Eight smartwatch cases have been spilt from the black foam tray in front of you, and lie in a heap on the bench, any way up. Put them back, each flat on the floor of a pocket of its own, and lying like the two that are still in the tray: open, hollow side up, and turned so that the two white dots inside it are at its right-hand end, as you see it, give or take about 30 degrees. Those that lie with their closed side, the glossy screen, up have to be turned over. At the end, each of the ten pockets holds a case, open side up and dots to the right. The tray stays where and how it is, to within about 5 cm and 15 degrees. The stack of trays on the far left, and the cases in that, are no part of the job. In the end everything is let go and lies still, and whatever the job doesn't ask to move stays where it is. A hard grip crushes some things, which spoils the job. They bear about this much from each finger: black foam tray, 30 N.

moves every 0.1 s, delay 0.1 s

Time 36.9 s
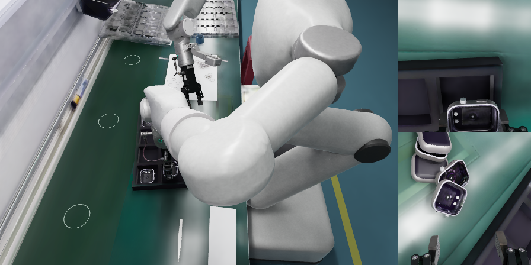C550 R498689437523578442447460425060e520590528 L481693373501600501508501400052e510586313

R503499495503481504500e486503487
R504500494502481504500
R505501495502481504500
R504500494503481504500
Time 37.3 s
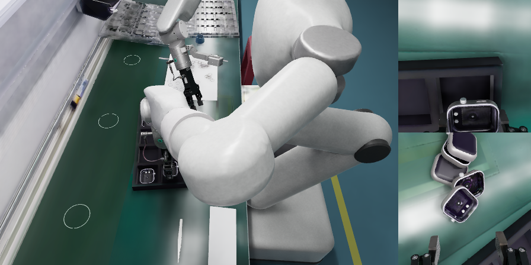C550 R501689435534581453472461412060e514590522 L481693373501600501508501400052e510586313

R503499494503481504500
R502499494502481505500
R502500495502481505500
R503500495503481504500
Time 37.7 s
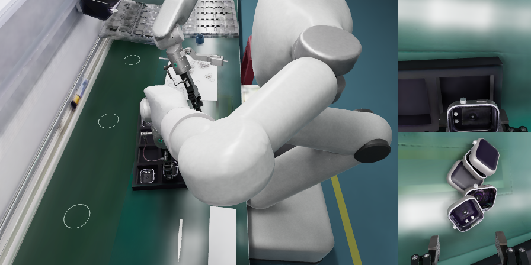C550 R503689434540585466500463407060e508589514 L481693373501600501508501400052e510586313

R503500494503481504500
R502501494502481504500e489504481
R502502495502481504500e490505482
R503505496502481504500
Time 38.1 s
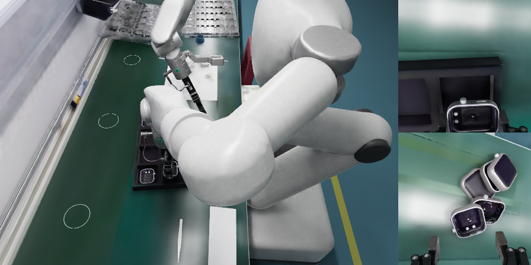C550 R504689433543588480524467409060e504589508 L481693373501600501508501400052e510586313

R503507496502480504500
R501504496501489502500
R501501497
hold
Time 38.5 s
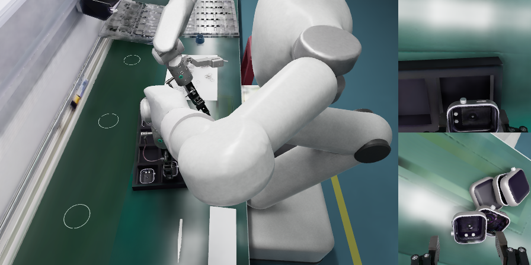C550 R505691432542590491544471415060e501591501 L481693373501600501508501400052e510586313

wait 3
R501511494500501501500 L501507503499501500490
R503521489500501502500 L503514507
R508522490 L502515505
R509518494 L501513501
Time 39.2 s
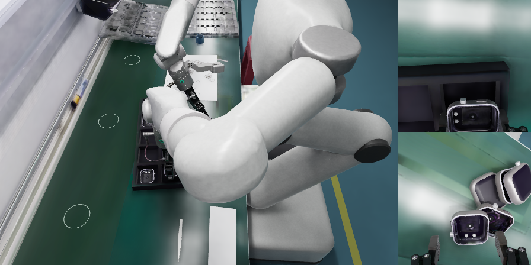C550 R506697430540591491543472414060e501594500 L482697375501600500507500400052e508587315

R507513497 L499509500
R506510497 L500506500
R503505498500500500468 L499502500499500500514
R501502499500500500468 L499501499499500500509
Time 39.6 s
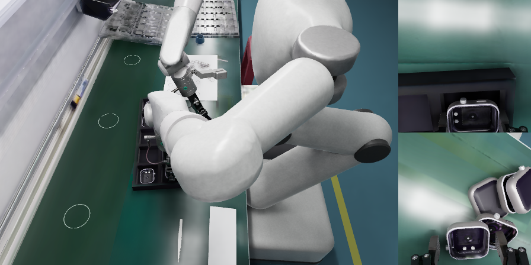C550 R508701429540591490543472414050e501598499 L482699375501600500507500400054e507589316

R500501500500500500478 L498500500500500501506
R500501500500500500486
R501500500500500500486
R501500500500500500486
